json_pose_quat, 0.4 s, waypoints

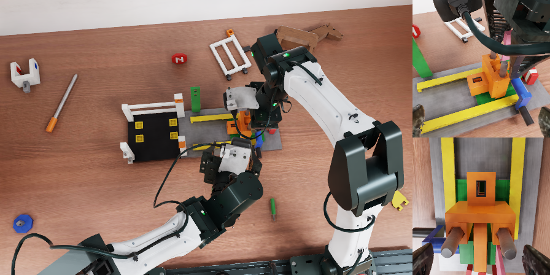R 378 -96 105, -3 22 -98, 100 1 -3, 69. L 280 -30 151, 86 -25 -44, -29 -96 -2, 84. Camera 49 61 910, 33 -4 -94, -8 -100 1
{"right": {"position": [0.378, -0.096, 0.105], "rotation": [0.088, -0.700, -0.705, -0.067], "gripper": 0.069}, "left": {"position": [0.280, -0.030, 0.151], "rotation": [0.071, 0.840, -0.130, 0.522], "gripper": 0.084}}

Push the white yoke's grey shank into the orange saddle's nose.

{"right": {"position": [0.389, -0.133, 0.142], "rotation": [0.087, -0.727, -0.670, -0.121]}, "left": {"position": [0.326, 0.002, 0.170], "rotation": [0.066, 0.856, -0.099, 0.504], "gripper": 0.088}}
